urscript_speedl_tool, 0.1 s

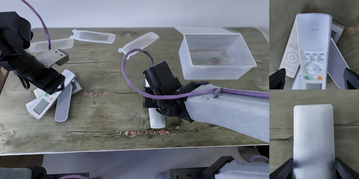R 89 518 251, -8 87 49, 100 6 5, 51. L -264 462 271, 5 98 19, 85 6 -53, 75. Camera 557, 3 88 47, 100 -3 0

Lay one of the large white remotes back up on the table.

speedl(in_tool([-0.001, 0.005, -0.001, 0.04, 0.01, 0.01]), a=5) # right
rq_move(151) # right
speedl(in_tool([0.005, 0.002, -0.001, -0.02, 0.02, 0.01]), a=5) # left
rq_move(41) # left
